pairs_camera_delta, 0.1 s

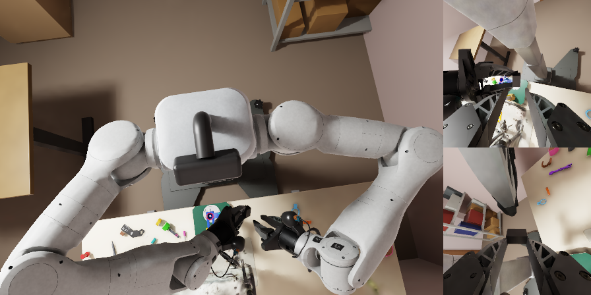R 75 203 814, 62 -35 70, -2 88 47, 33. L 111 220 766, -58 -15 80, 80 -27 53, 37. Camera 1047, 0 -16 -99

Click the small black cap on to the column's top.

R: position x=+0 y=-2 z=-15 rotation rx=-0.1 ry=+0.0 rz=+0.0 grip=-33 | L: position x=+16 y=+3 z=+4 rotation rx=+1.5 ry=+1.7 rz=-4.5 grip=+1
